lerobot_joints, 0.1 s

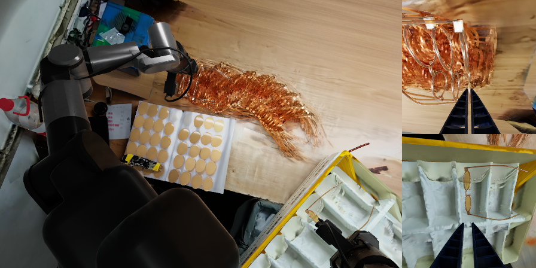R joints -92 -101 79 -122 85 -71 37, 362 -320 330, 24 0 -97, 96 15 23, 12. L joints -27 66 -32 -90 -120 -64 35, 416 409 104, 26 3 -97, -51 85 -11, 3. Camera 146 0 1135, 14 17 -97, 77 -64 0
{"right_j1.pos": -92.0, "right_j2.pos": -101.4, "right_j3.pos": 79.1, "right_j4.pos": -121.8, "right_j5.pos": 85.1, "right_j6.pos": -71.4, "right_j7.pos": 37.0, "right_grip.pos": 12, "left_j1.pos": -26.6, "left_j2.pos": 66.5, "left_j3.pos": -31.7, "left_j4.pos": -89.9, "left_j5.pos": -120.0, "left_j6.pos": -63.6, "left_j7.pos": 35.3, "left_grip.pos": 3}

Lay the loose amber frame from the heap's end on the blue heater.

{"right_j1.pos": -92.0, "right_j2.pos": -101.4, "right_j3.pos": 79.1, "right_j4.pos": -121.8, "right_j5.pos": 85.1, "right_j6.pos": -71.4, "right_j7.pos": 37.0, "right_grip.pos": 13, "left_j1.pos": -26.9, "left_j2.pos": 68.7, "left_j3.pos": -30.5, "left_j4.pos": -92.3, "left_j5.pos": -118.2, "left_j6.pos": -65.5, "left_j7.pos": 34.7, "left_grip.pos": 0}
